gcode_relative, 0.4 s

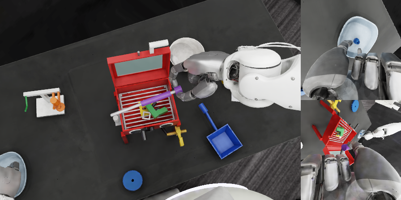R 438 -105 254, -11 52 -85, -97 12 20, 18, tips -48 -82 195, -44 -105 196, -24 -75 100, -4 -78 94, 14 -85 84. L 428 436 37, 26 42 -87, 95 -27 15, 31, tips -47 77 198, -46 117 198, -22 76 100, -2 78 94, 15 87 84. Camera 225 53 964, 29 -11 -95, -37 -93 0

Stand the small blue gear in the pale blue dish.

T1 G91 G1 X0.0 Y0.0 Z0.0 A0.0 B0.0 C0.0 S1.0
T2 G91 G1 X-17.1 Y2.0 Z18.1 A0.0 B0.0 C0.0 S33.8
